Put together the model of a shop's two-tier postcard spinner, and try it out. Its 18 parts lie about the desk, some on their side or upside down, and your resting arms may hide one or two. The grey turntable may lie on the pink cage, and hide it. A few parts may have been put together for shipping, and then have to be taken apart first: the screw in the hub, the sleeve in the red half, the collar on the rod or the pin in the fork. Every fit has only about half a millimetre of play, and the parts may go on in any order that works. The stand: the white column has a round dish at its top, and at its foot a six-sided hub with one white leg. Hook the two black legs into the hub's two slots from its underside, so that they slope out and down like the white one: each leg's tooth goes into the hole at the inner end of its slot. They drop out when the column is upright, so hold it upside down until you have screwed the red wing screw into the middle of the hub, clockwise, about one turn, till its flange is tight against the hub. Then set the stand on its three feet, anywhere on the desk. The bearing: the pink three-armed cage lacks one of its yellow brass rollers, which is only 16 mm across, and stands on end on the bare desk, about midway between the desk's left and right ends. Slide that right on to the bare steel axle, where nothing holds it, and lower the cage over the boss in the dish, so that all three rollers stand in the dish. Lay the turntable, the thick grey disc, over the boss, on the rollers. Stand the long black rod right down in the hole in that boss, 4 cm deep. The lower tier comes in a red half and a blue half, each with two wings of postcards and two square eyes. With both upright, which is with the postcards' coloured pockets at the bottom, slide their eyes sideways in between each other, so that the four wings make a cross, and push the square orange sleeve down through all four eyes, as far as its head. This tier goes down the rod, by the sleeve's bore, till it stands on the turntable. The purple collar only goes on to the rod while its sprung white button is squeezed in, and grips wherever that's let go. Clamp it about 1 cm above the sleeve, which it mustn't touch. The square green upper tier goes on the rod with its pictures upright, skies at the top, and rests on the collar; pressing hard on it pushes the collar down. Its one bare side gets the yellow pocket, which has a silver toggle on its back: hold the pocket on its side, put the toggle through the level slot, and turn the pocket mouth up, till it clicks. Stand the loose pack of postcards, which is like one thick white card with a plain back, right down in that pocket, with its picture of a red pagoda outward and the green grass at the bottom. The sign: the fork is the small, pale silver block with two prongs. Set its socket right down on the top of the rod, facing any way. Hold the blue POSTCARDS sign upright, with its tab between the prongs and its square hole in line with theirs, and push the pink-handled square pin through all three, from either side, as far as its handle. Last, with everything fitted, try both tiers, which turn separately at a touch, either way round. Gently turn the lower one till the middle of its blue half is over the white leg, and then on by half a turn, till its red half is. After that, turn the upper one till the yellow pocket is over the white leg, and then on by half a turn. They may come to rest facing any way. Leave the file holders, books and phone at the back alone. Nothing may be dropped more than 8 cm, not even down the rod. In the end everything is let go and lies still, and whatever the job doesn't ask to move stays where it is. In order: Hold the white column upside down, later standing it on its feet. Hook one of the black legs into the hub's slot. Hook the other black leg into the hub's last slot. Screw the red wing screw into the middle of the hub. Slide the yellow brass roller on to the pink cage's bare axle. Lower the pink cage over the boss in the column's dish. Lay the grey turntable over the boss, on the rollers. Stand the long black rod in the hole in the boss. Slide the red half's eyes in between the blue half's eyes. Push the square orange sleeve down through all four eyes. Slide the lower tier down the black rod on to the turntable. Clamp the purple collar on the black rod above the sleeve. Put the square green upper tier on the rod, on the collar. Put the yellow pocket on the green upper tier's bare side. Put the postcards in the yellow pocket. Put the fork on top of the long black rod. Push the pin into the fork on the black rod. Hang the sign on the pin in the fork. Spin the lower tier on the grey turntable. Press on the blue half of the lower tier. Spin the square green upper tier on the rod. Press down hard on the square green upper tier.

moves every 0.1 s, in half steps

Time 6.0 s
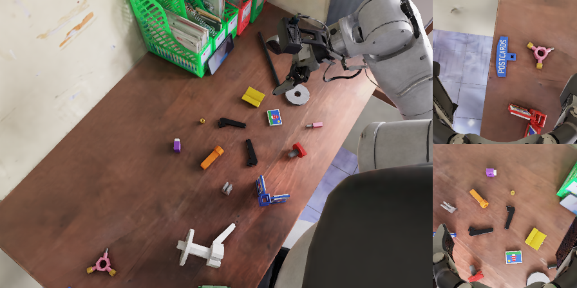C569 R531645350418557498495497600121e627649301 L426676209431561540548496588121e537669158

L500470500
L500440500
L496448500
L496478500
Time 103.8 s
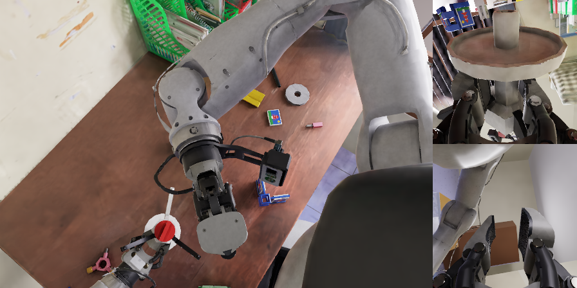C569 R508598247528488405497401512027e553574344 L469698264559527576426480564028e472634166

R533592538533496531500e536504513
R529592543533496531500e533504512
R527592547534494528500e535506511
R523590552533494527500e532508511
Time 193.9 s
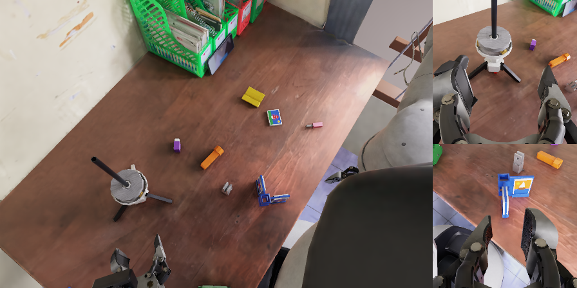C569 R574688288405531497496496600035e619608339 L460665256474525593595489530073e474606129

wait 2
L500456500
L500414500
L499384503
L499384503
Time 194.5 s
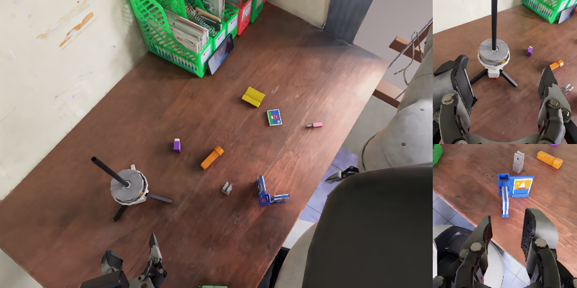C569 R574688288405531497495496600035e619608339 L460649256474526593595489530073e476600125

L499384503
L499384503
L501426502
L500470500
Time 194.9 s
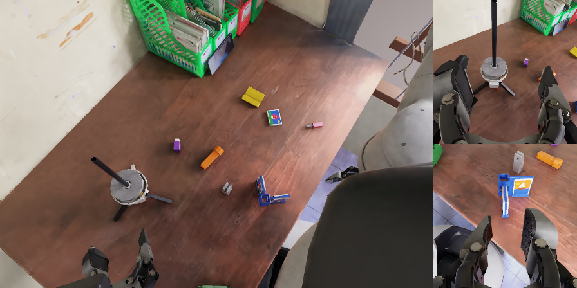C569 R574688288405531497495496600035e619608339 L460632256473525593595490530073e480594121

hold
hold
hold
L498524501492498495500e494498509
L494588494472496482500e479494527
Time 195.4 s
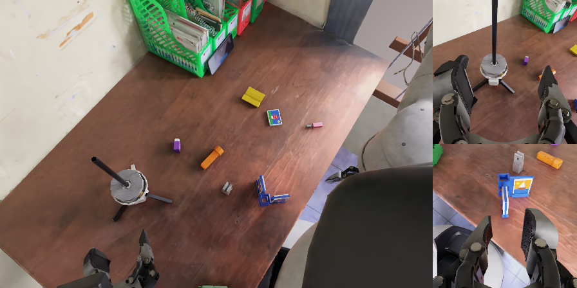C569 R574688288405531497495496600035e619608339 L460636256474531591594488531073e478593123

L494668478447492467500e462486549
L498722447424488457500e452480572
L512742406410486452500e448474588
L519724364402482455500e454470597
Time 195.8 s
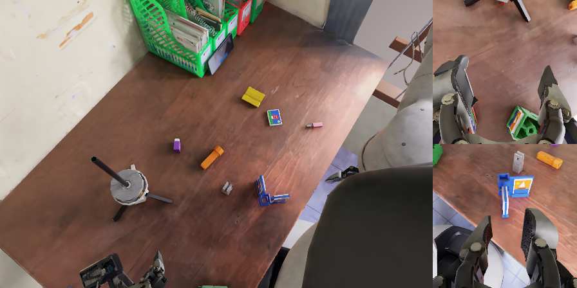C569 R574688288405531497495496600035e619608339 L461680241485581557585481550073e470589136

L519680336403480461500e464468597
L513622337414482471500e475468588
L503570364432484481500e485474570
L497532415459488490500e492482545
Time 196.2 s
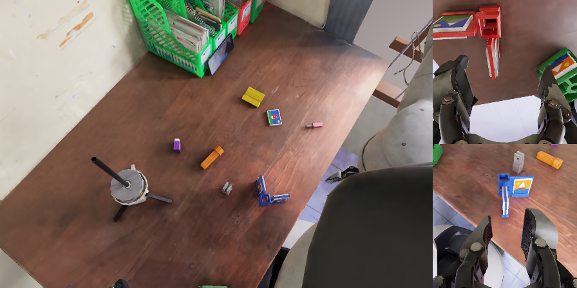C569 R574688288405531497495496600035e619608339 L465703211501600504574497567073e465584152

L495512465485496498500e498492520
L496502493
hold
hold
hold
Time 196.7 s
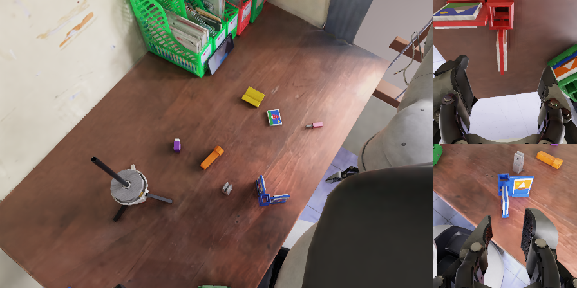C569 R574688288405531497495496600035e619608339 L464704209501600500574499568073e465584154

L497516499500500500462
L496532498500500500462
L499540494498500501474
L500540493498500501493
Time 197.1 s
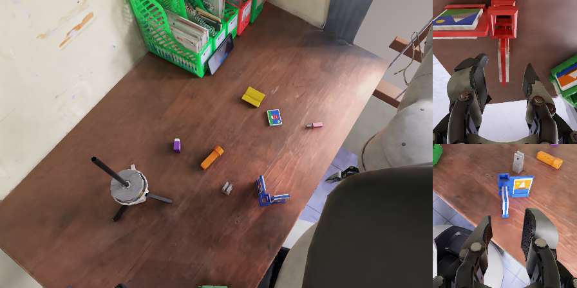C569 R574688288405531497495496600035e619608339 L463709209500600500574499568037e464587156

L499540494
L498542492
L500542496
L502542496
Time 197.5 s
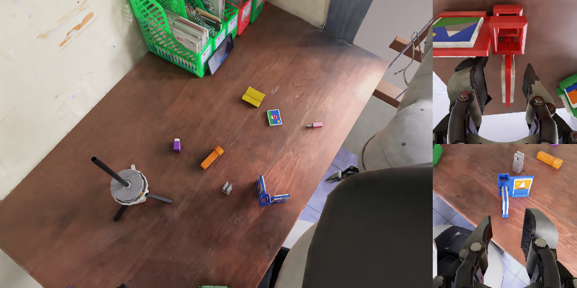C569 R574688288405531497495496600035e619608339 L463717208500600500574500568036e463592158

L503534498
L503524498
L502514499
L502510499
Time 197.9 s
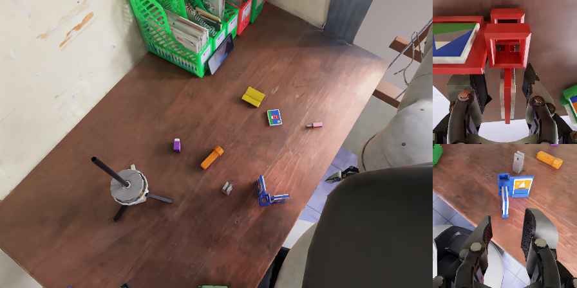C569 R574688288405531497495496600035e619608339 L463721208500600500573500568036e463595159

L500506500500502500464
L500502500500502500464
L502502499500500500477
L502502499500500500488
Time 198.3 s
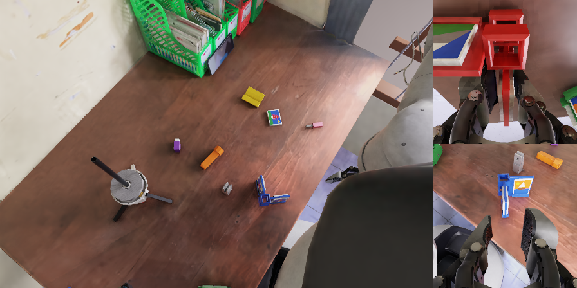C569 R574688288405531497495496600035e619608339 L463721208500600500574500567013e463594159

L501502497500500500488
L501502497500500500488
L502454499
L501404497
L493424504
L491472505
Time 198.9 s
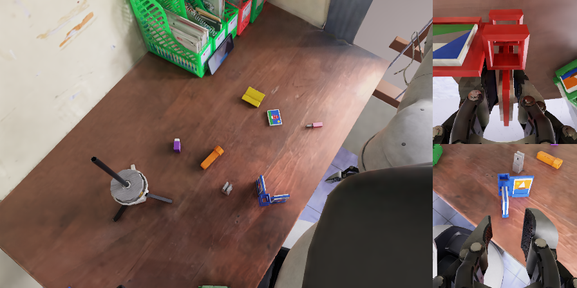C569 R574688288405531497495496600035e619608339 L463710208500600500574500567013e464587156

hold
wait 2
L501498513498504501490e497502511
L506492548497516502490e493510537
L517484600495530503490e490522572
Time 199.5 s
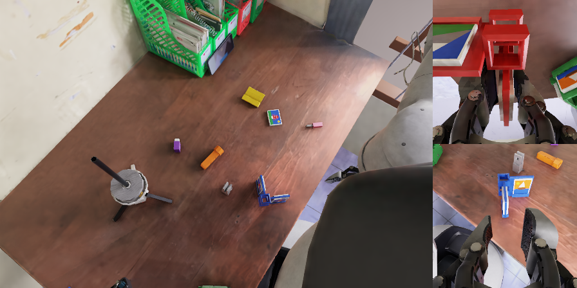C569 R574688288405531497495496600035e619608339 L464709213499600497579502561013e463589161

L538474646497538502490e491536600
L567466677499542503490e498546616
L596456690503540501490e511554625
L620446684507534496490e522556620
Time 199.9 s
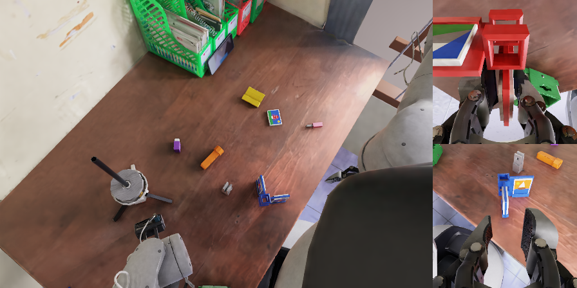C569 R574688288405531497495496600035e619608339 L478701246497600496593505538013e464597182

L625442658507526493490e529550604
L610448618506516491490e529540581
L573466573505508492490e521526550
L531486531e510512520
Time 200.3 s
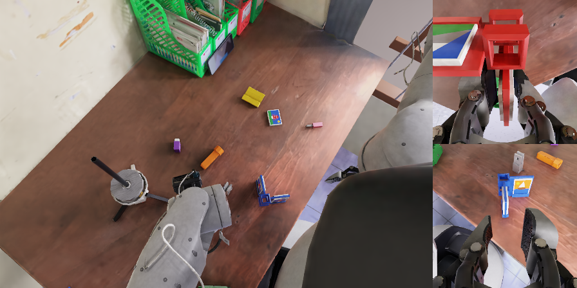C569 R574688288405531497495496600035e619608339 L496693266501600499596499528013e468604197

L505496509
hold
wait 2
L513516502500502500490e504514507
L547556497497508502490e517550520
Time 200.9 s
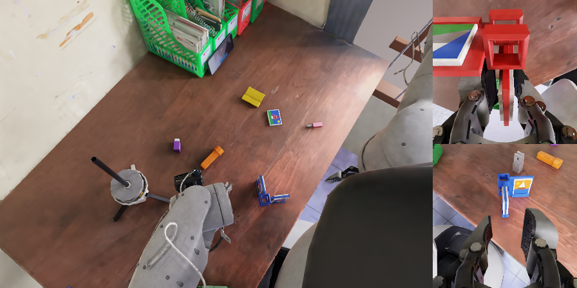C569 R574688288405531497495496600035e619608339 L497695267500600500596500527013e470607198

L595600491496512500490e535590535
L643622485496516498490e556616541
L661610488498518497490e569616540
L655582492501518494490e569598533
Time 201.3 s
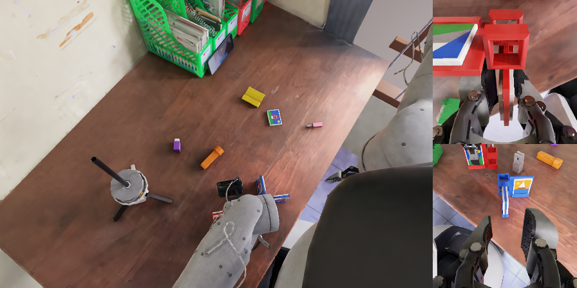C569 R574688288405531497495496600035e619608339 L523716266499600499599501516013e479626205

L607546495504512495490e549562519
L547520497e523526507
L512506500
hold
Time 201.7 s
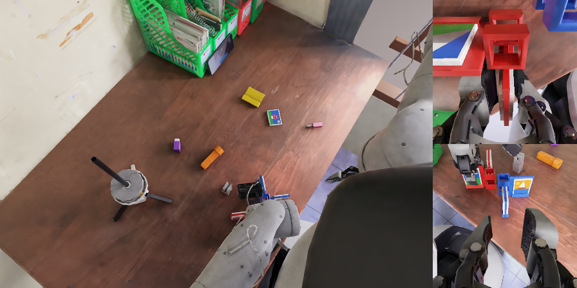C569 R574688288405531497495496600035e619608339 L532720265501600500599499513013e484633207

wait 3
L500504500
L501508502498500501490
L501510502
L502508499
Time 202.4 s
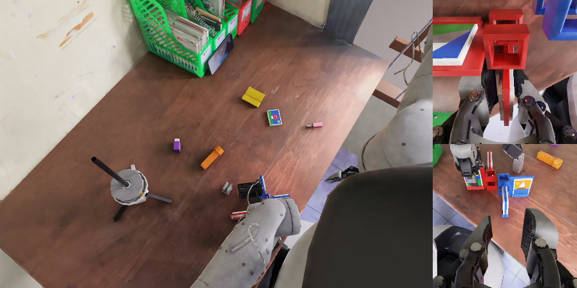C569 R574688288405531497495496600035e619608339 L532721266500600499599500513013e485633208

L501508497
L500510500
L500500500
L500500500
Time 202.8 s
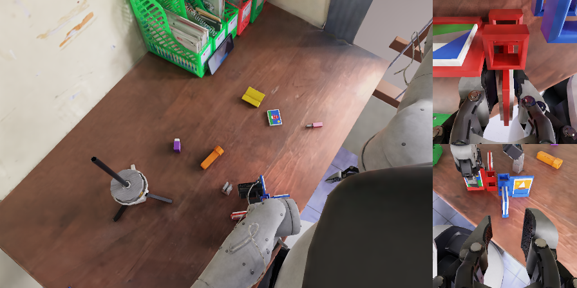C569 R574688288405531497495496600035e619608339 L533721266500600500599500513013e485633208

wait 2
L500502500500500500508
L502504499
L506504506
L513504513
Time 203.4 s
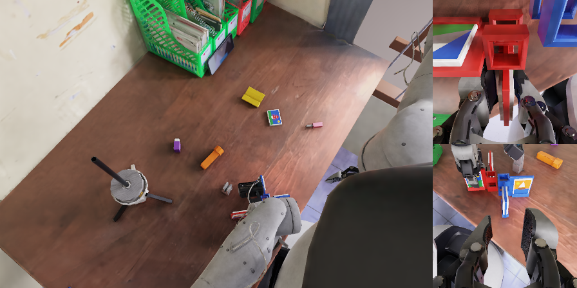C569 R574688288405531497495496600035e619608339 L533721267500600500599500513013e486634209

L515504517
L514502515
L514502515500502500508
L514502515e518514506
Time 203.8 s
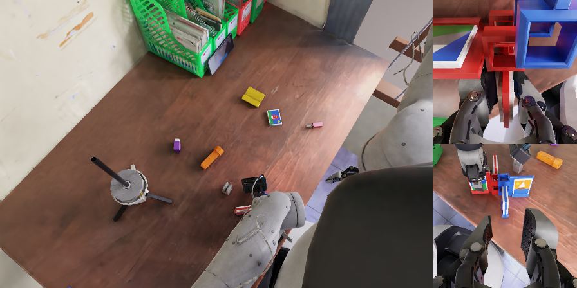C569 R574688288405531497495496600035e619608339 L536722270500600500599500512013e489634211

L514502515e518516506
L517502516
L515500517
L514500515
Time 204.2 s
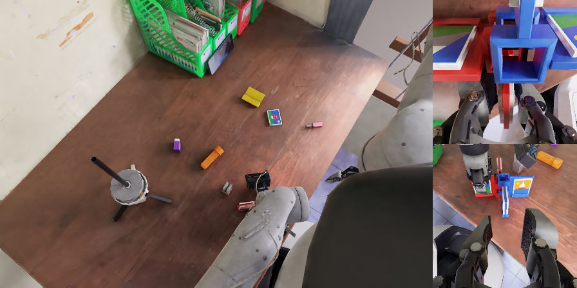C569 R574688288405531497495496600035e619608339 L538722273500600500599500512013e493636213

L509500511
L509502511
L509502511
L511500510
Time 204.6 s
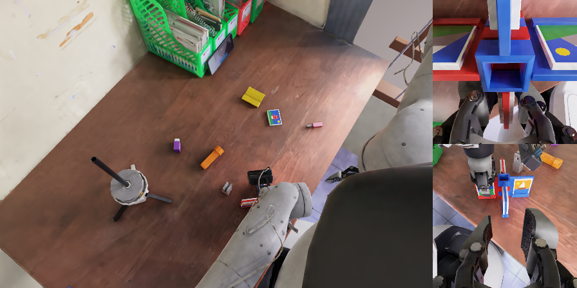C569 R574688288405531497495496600035e619608339 L540722275500600500599500513013e495636215

L506502506
hold
hold
hold
hold
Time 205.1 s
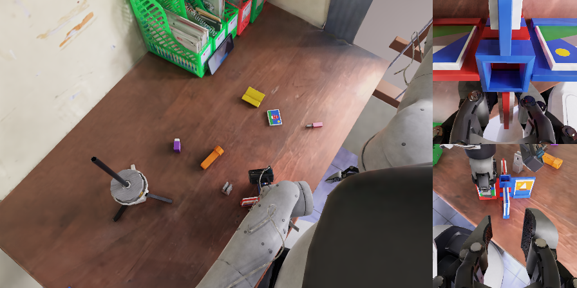C569 R574688288405531497495496600035e619608339 L540722276500600500599500512013e495636215

L502500499499500498519
L502500499499500498519
L500500500500500500513
hold
